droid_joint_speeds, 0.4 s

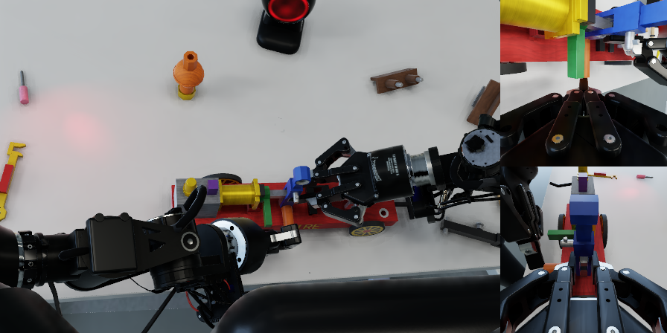R joints 73 -23 -39 73 76 35 -25, 316 -36 99, 1 86 -50, 100 -1 2, 20. L joints -42 26 -1 -106 -129 -5 -24, 248 -14 70, 24 -69 -68, 0 -70 71, 0. Camera 3 197 883, 41 -18 -89, -9 -98 16

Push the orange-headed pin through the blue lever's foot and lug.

[0.00, 0.00, 0.00, 0.00, 0.00, 0.00, 0.00, 1.00, 0.02, 0.01, 0.01, -0.04, 0.04, -0.06, -0.01, 1.00]
